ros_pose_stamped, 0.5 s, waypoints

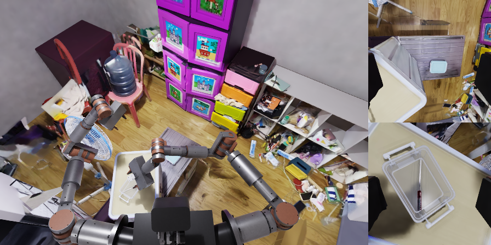R 248 220 494, -4 56 -83, 88 42 24, 72. L 571 313 552, 20 -7 -98, 80 -57 20, 71. Camera -94 -34 1548, 54 -2 -84, -5 -100 0
right_pose: {position: {x: 0.2483, y: 0.2196, z: 0.4937}, orientation: {x: -0.483, y: -0.826, z: -0.242, w: 0.164}}
right_gripper: {position: 0.0718}
left_pose: {position: {x: 0.5707, y: 0.3126, z: 0.5516}, orientation: {x: 0.882, y: 0.459, z: 0.072, w: 0.078}}
left_gripper: {position: 0.0709}

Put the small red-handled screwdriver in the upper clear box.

finished: true
